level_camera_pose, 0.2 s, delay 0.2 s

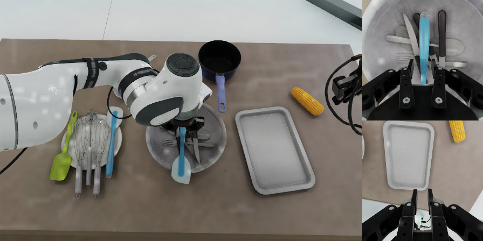R 389 477 298, 0 100 0, 98 0 22, 20. L 3 717 315, 0 100 0, 100 0 -3, 38. Camera 790, 0 89 45, 100 0 0
R597619324500600500598500522020 L501679329500600500600500497038

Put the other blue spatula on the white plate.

L502684330500600500600500497038
